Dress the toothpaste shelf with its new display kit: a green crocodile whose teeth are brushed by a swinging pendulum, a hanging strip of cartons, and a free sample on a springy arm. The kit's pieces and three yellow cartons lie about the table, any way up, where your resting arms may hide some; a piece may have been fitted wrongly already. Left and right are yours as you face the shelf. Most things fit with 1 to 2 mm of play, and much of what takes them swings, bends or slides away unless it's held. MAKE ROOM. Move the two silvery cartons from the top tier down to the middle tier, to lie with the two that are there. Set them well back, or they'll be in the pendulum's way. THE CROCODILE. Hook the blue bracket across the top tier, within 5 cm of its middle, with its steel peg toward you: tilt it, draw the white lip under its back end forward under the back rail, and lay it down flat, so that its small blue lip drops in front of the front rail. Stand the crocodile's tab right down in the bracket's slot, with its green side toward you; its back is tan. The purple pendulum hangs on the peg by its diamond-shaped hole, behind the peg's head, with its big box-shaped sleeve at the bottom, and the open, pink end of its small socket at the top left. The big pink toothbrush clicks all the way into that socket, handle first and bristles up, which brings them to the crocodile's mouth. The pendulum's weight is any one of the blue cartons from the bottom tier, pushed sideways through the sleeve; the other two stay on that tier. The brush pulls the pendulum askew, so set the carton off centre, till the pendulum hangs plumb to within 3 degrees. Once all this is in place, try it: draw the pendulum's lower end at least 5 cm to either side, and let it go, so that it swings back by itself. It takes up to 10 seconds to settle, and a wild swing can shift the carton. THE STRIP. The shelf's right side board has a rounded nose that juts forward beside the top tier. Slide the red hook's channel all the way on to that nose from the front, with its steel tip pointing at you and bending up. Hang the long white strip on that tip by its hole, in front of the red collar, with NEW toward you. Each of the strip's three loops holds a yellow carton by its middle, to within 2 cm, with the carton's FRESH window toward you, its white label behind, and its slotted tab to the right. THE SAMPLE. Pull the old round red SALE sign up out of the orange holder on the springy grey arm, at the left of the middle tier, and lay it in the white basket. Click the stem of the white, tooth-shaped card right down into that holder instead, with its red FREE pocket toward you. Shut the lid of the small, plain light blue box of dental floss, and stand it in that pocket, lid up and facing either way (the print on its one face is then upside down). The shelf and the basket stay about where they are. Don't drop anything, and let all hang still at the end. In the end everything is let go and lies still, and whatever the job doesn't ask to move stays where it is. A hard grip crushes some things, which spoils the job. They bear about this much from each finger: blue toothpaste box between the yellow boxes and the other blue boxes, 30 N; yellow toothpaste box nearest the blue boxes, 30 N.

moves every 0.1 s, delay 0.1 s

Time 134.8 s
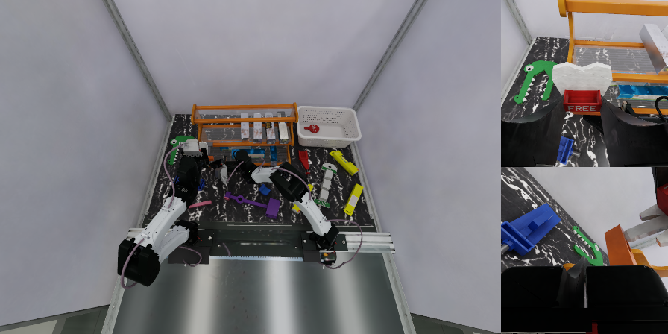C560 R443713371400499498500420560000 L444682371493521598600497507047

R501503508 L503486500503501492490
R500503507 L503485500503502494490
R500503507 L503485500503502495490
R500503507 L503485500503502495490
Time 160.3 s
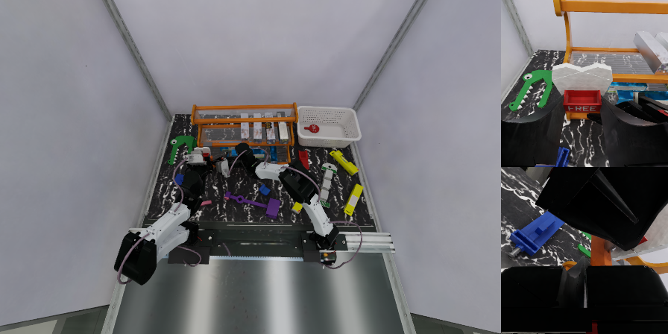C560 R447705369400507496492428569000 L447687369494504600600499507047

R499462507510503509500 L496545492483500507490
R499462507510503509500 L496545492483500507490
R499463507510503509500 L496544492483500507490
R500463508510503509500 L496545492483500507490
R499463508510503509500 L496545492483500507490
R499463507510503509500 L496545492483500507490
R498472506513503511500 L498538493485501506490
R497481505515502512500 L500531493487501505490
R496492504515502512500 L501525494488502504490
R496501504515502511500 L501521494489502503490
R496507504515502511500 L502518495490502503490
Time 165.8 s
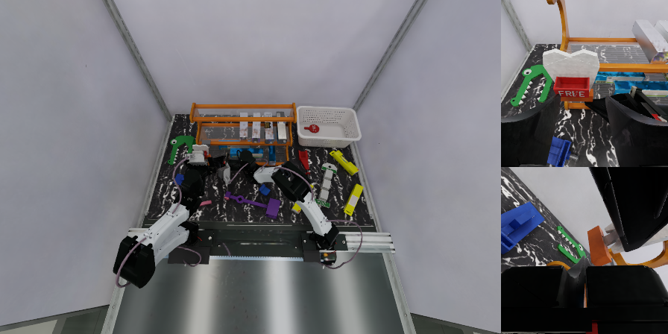C560 R446706373400491502509414551000 L448688368495511599600502505066

R498526489492495493500
R512528492492496493500
R525529494493496492500
R534528495491497492500
R535514496491497494500
R529493492489498497500
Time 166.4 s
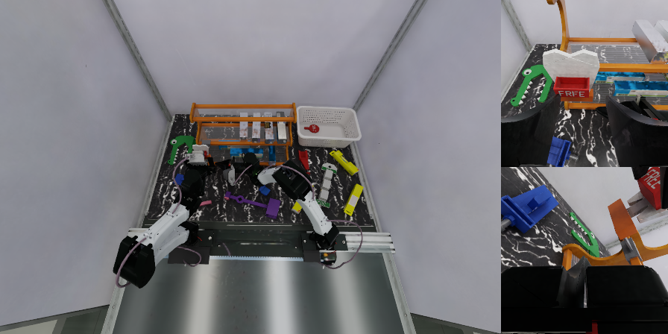C560 R454718374400500505503418557000 L448688368495511599600502505066

R522479487486498498500
R518472484481499498500
R517477485475500496500
R518487486470501494500
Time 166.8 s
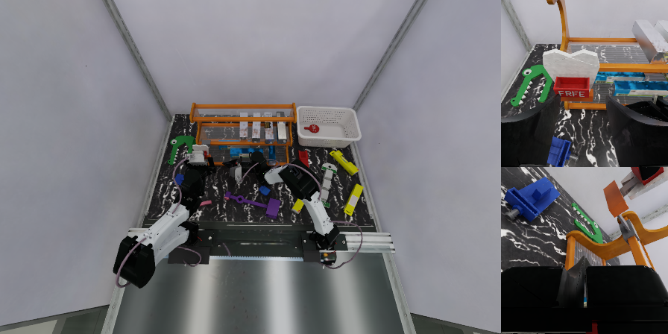C560 R462715375400502509504424565000 L448688368495511599600502505066

R519495486467503493500
R519500485466505493500
R519501484466506493500
R516500482467508494500
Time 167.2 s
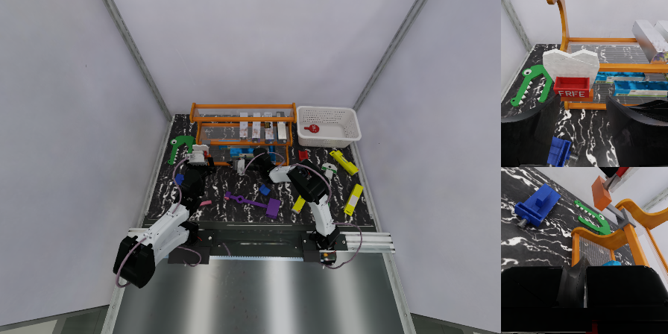C560 R468711374401508514506440580000 L448688368495511599600502505066

R515499481468509496500
R516500481469512497500
R515502480470514498500
R516502481471516499500
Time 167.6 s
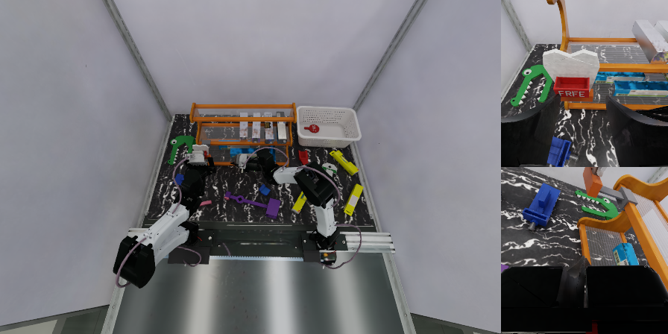C560 R473711373404515524516461590000 L448688368495511599600502505066

R515502480472517500500
R514501479473517500500 L498501486499499500500
R513501479474517500500 L495503471498497501500
R509500482479513500500 L495505470497497501500
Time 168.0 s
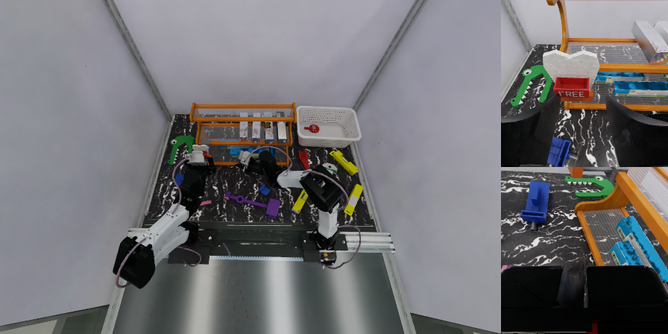C560 R478712372410522538535480592000 L448687366496509599600501504066

R511502482479513500500 L498511469495499501500
R513505481478514500500 L501525473490500502500
R516506479475516500500 L512539481483506502500
R516504478474517500500 L519544489479511500500
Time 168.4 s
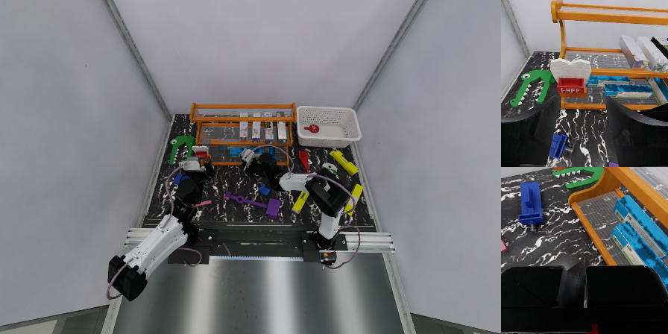C560 R483712371417528549549494587000 L450680357500504600600496500066

R516503478474518501500 L524548496477514499500
R517505478474519500500 L531546499476518498500
R518509477474520500500 L536540498477520496500
R519511477473520499500 L538534497478521494500
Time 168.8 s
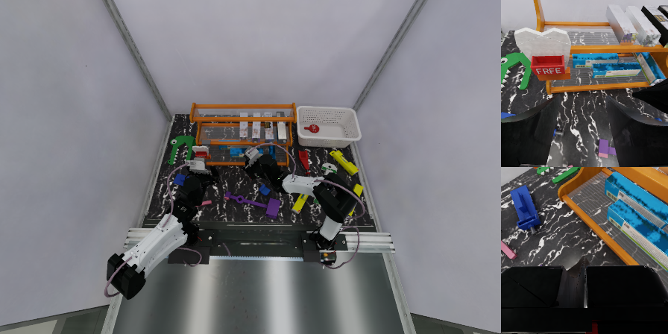C560 R488712370428537558565510575000 L456690356513521597599493488066

R520511477473520500500 L540531496479522493500
R521510477473520500500 L541531495480523492500
R520508477474520500500 L542530494480523492460
R519506477474520500500 L542528493481523492460
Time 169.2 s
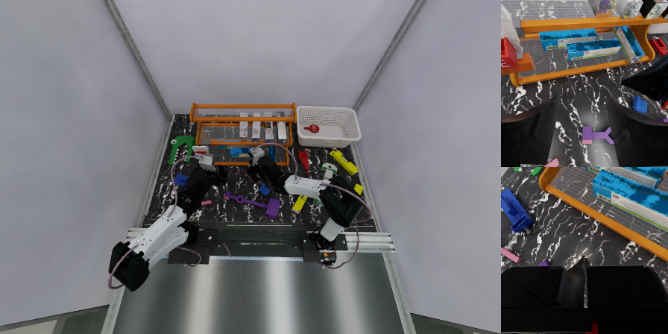C560 R494715367441550563580523556000 L467698357534538586594483471061

R517502478475520501500 L543523493482523491460
R517498481476521501500 L542519493483523490472
R516494482477521502500 L541516495484523489476
R517494482477522502500 L541515496485523489491
